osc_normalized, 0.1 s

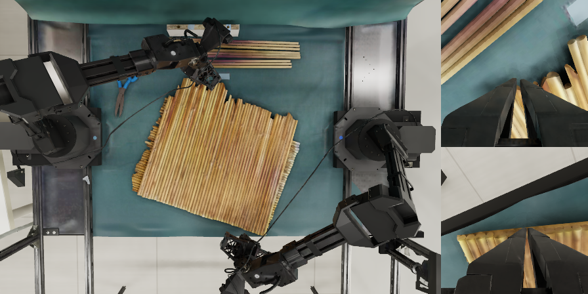R -326 -85 42, 0 0 -100, 43 90 0, 0. L 198 65 44, 0 -2 -100, -63 -78 1, 0. Camera -1 0 850, -3 -1 -100, 1 -100 1

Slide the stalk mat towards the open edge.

[0.003, 0.002, 0.004, 0.000, 0.000, 0.000, 1.00, -0.005, -0.001, 0.004, -0.004, -0.006, -0.001, 1.00]
